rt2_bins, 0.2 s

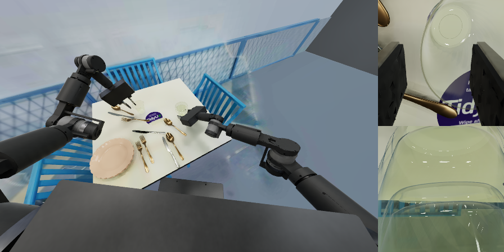R 640 101 40, 51 67 -54, -80 61 0, 71. L 638 451 95, 18 -19 -97, 66 -71 26, 32. Base. Head 6 54. Camera 152 8 609, 56 6 -82, 10 -99 0

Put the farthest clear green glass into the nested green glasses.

0 128 128 128 128 128 128 62 124 128 108 129 131 128 161 128 128 128 128 128
